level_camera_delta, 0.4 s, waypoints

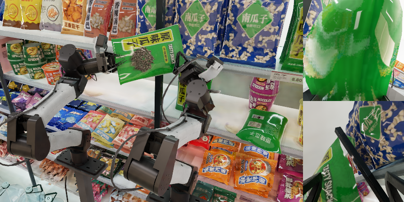R 124 265 792, -21 -53 83, 67 54 51, 90. L -93 273 825, 98 -19 1, -8 -45 -89, 45. Camera 605, 0 47 88, 100 0 0

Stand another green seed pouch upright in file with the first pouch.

R461506512499482514500 L526463553491490471456
